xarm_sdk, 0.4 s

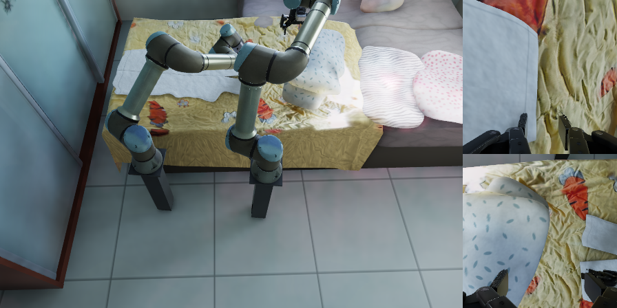R 592 -387 916, 0 0 -100, -11 99 0, 88. L 694 -200 596, 12 -51 -85, 19 -83 53, 40. Camera -801 -195 2011, 52 4 -85, 9 -100 0
right.set_servo_cartesian([591.5, -387.5, 916.4, -180.0, -0.3, -173.6])
right.set_gripper_position(850)
left.set_servo_cartesian([693.5, -200.3, 596.2, 148.2, 0.2, 12.9])
left.set_gripper_position(387)

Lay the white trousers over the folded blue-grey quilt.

right.set_servo_cartesian([575.4, -298.7, 858.5, -179.9, 0.2, -176.2])
left.set_servo_cartesian([686.0, -169.6, 636.4, 148.2, 0.2, 13.0])
left.set_gripper_position(385)
